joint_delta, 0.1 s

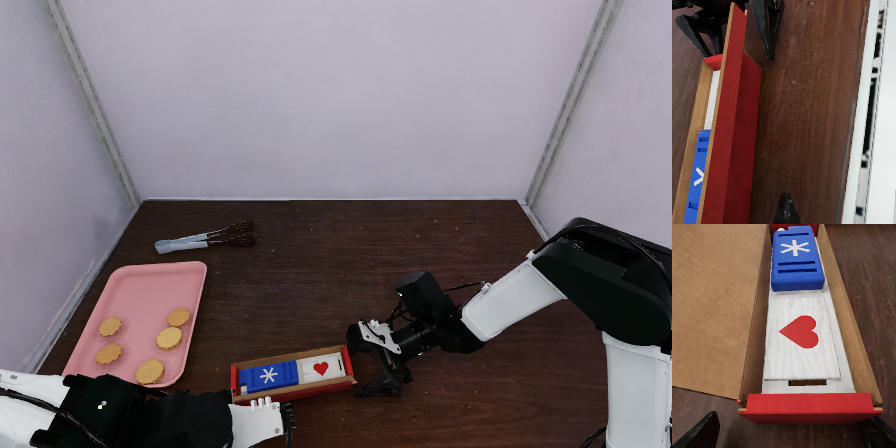R joints 44 113 45 20 -48 -38, 196 -36 20, -20 84 -50, 98 22 -3, 84. L joints -88 69 30 -11 -23 4, 73 103 86, 41 -58 -71, -91 -21 -35, 0. Camera -161 -2 665, 77 0 -64, 0 -100 0

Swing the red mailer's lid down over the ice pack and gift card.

R518511529513526521501 L523504477536521524500
